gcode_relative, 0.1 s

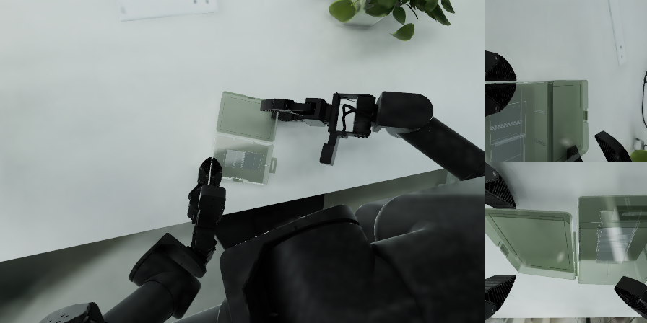R 248 79 45, 28 77 -58, 20 54 82, 81. L 133 256 53, 72 -27 -64, -35 -94 0, 2. Camera 134 314 857, -1 -17 -98, -18 -97 17

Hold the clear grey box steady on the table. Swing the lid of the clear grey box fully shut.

T1 G91 G1 X-0.1 Y-0.3 Z0.7 A0.0 B0.0 C0.0 S80.4
T2 G91 G1 X0.0 Y0.0 Z0.0 A0.0 B0.0 C0.0 S0.0
